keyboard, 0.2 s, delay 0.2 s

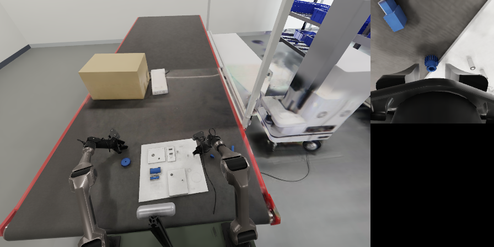R 83 898 620, -23 93 29, -81 -1 -59, 40. L -436 893 666, 55 71 45, -64 0 77, 42. Camera 925, -1 72 69, 100 2 0

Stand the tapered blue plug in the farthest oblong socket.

R> f1 s1 x40 L> x42
